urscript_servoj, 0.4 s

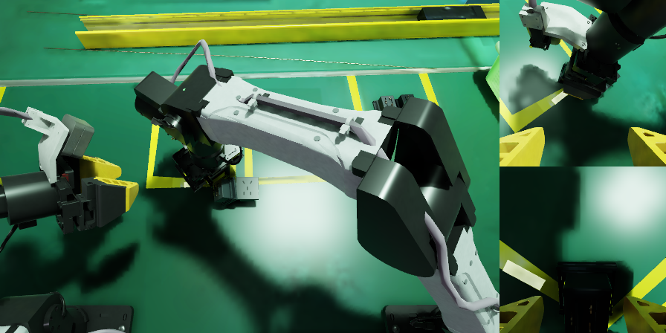R joints 56 137 116 -65 2 17, 275 88 31, 7 5 -100, 63 -78 0, 53. L joints 4 48 34 -44 47 18, 204 201 159, 41 -70 -58, -59 -69 42, 57. Camera 52 13 563, 39 0 -92, 0 -100 0
servoj([0.9712, 2.3859, 2.0297, -1.1298, 0.0381, 0.2956]) # right
rq_move(111) # right
servoj([0.0612, 0.8385, 0.6017, -0.7716, 0.8226, 0.3169]) # left
rq_move(101) # left

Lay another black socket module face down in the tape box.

servoj([0.9700, 2.3862, 2.0301, -1.1304, 0.0411, 0.2955]) # right
rq_move(255) # right
rq_move(99) # left
